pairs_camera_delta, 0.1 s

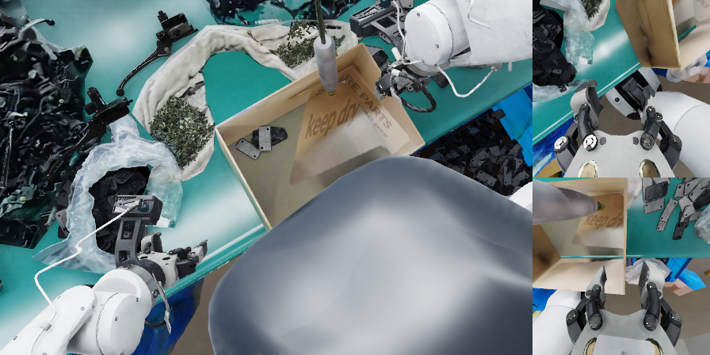R 228 -162 860, -6 14 99, 87 -48 13, 59. L -145 120 826, 28 -26 93, 96 -3 -29, 71. Camera 1025, 0 -17 -99

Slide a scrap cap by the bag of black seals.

R: position x=+28 y=-25 z=-28 rotation rx=+0.8 ry=-0.2 rz=+0.2 grip=+1 | L: position x=+0 y=+0 z=+0 rotation rx=+0.1 ry=+0.0 rz=+0.0 grip=-1
